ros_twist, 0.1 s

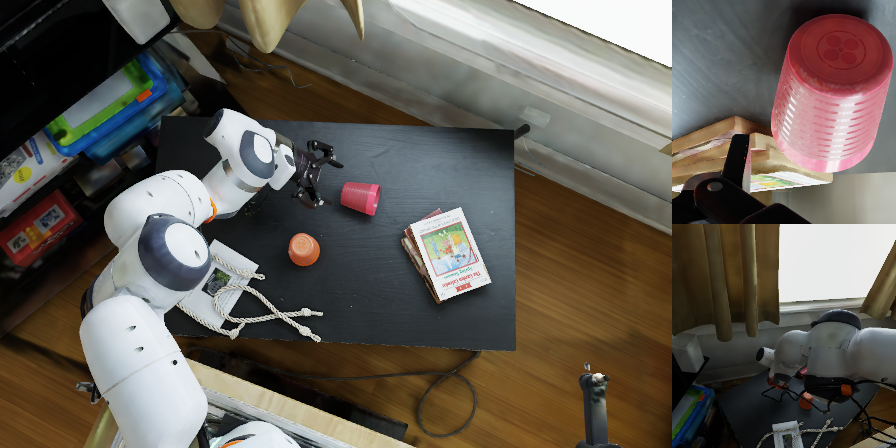R 586 69 90, 6 -73 -68, 100 9 0, 88. Camera 244 -82 1485, 18 8 -98, 35 -94 -2

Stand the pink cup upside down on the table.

twist: {linear: {x: 0.000, y: 0.000, z: 0.000}, angular: {x: 0.00, y: 0.00, z: 0.00}}
gripper: {position: 0.088}
